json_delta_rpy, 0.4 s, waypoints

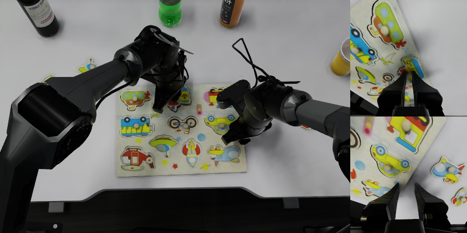R 251 -164 18, 0 0 -100, 53 -85 0, 34. L 341 3 27, -5 -14 -99, 92 -40 1, 12. Camera 5 1 853, 32 0 -95, 0 -100 0

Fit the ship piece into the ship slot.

{"right": {"position": {"x": -5.3, "y": -2.5, "z": -11.0}, "rotation": {"roll": -1.0, "pitch": 1.6, "yaw": 0.1}}, "left": {"position": {"x": -2.6, "y": -0.2, "z": -7.2}, "rotation": {"roll": 0.4, "pitch": 0.9, "yaw": 0.2}, "grip": 0.00}}
